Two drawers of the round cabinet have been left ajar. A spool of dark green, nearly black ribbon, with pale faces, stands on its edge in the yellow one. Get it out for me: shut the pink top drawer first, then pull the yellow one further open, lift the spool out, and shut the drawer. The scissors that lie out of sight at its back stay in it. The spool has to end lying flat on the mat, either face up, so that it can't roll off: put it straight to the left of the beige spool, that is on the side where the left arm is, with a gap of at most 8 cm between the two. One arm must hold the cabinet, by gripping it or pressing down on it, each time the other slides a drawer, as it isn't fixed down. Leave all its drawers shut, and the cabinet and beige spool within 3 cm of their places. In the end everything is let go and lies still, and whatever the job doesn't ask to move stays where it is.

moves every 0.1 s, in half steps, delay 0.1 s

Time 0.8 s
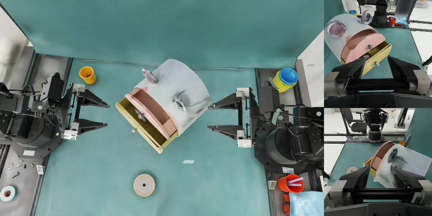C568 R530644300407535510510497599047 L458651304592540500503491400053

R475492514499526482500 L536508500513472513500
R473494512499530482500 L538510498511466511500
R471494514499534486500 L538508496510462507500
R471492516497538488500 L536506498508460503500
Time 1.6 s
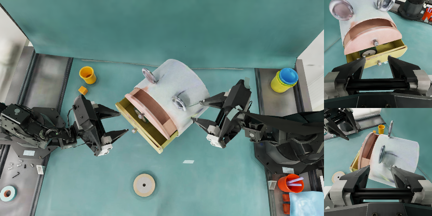C568 R522646306426553542549499587047 L468661303575554538546498411053

R482486507500524500500 L522492501504474494500
R482488507500524500500 L522492499504474496500
R488484503500514502500 L516488497504484496500
R490484503500514504500 L514486499502486494500
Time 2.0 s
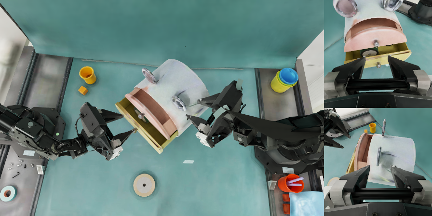C568 R520647308435556551560498580047 L471663302568554549559500419053

R488484505500516504500 L514488499502484494500
R486486505500518502500 L514490499502480494500
R486486503500518502500 L514490497502480494500
R490484503500514504500 L512486499502484494500
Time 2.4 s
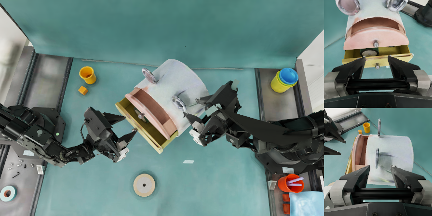C568 R519648309441557557569498573047 L473665302563553557567500425053

R494482500500506504500 L508482500502490494500
R496480498 L506480502502496494500
R498482496 L504480502
R498482498 L504480502
